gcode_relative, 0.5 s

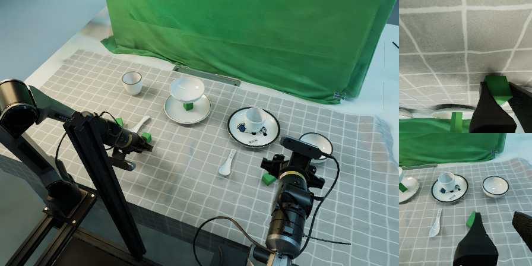R 232 -284 218, 81 4 -58, 1 -100 -6, 48. L 249 193 24, 50 -2 -87, 3 100 0, 28. Camera -255 -230 875, 58 23 -78, 38 -92 0

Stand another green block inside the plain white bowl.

T1 G91 G1 X0.0 Y0.0 Z0.0 A0.0 B0.0 C0.0 S48.8
T2 G91 G1 X12.1 Y-3.9 Z69.6 A-14.1 B-6.3 C12.2 S0.0
